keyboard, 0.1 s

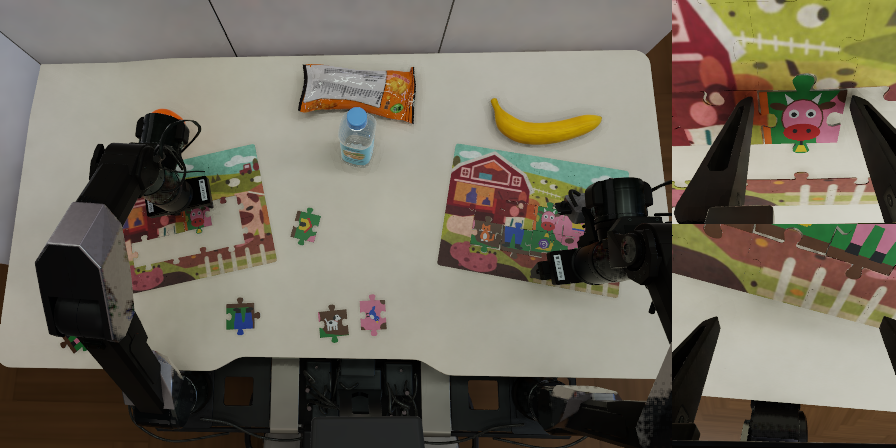R 330 781 72, -1 100 0, 99 1 10, 97. L -305 833 194, 0 100 0, 98 0 21, 59. Camera 849, -5 98 19, 100 5 0

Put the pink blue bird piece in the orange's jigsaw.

L> d1 r2 z5
